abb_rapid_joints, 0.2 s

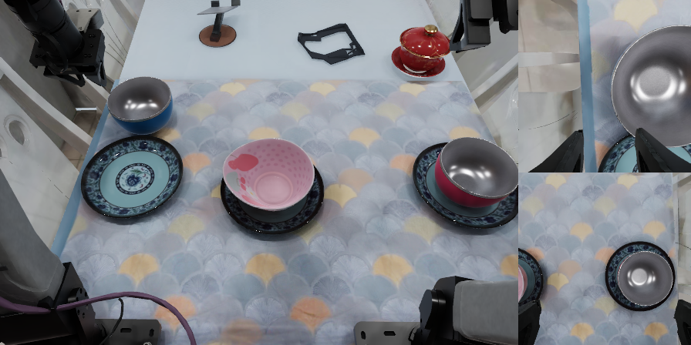R joints -12 74 90 -79 -5 -11, 274 -274 301, 46 0 -89, 0 -100 0, 90. L joints 10 111 91 -56 3 10, 416 298 124, 24 0 -97, 0 -100 0, 34. Camera -86 -9 553, 58 2 -82, 1 -100 -1
T_ROB_R: MoveAbsJ [-12.5,74.1,89.7,-78.8,-5.4,-11.1], vmax, fine, tool0;
T_ROB_R: g_MoveTo 89.6;
T_ROB_L: MoveAbsJ [10.1,110.7,90.7,-56.2,2.8,9.8], vmax, fine, tool0;
T_ROB_L: g_MoveTo 33.6;

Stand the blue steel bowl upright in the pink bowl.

T_ROB_L: MoveAbsJ [9.9,111.6,90.8,-55.5,2.7,9.4], vmax, fine, tool0;
T_ROB_L: g_MoveTo 33.5;
